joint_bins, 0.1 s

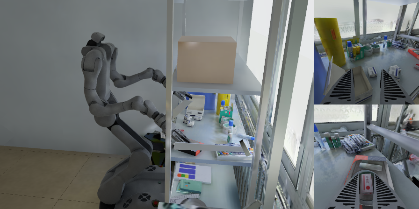R joints -93 2 4 -117 15 -48 -30, 347 -360 28, 76 -37 -54, -43 -90 1, 38. L joints 90 24 -6 -121 -11 45 -35, 359 163 137, 76 -51 -41, -56 -83 0, 78. Base. Camera 307 -1879 828, -8 94 -34, 100 9 0

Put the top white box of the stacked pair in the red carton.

128 129 128 124 128 123 127 82 128 128 128 128 128 128 128 170 128 128 128
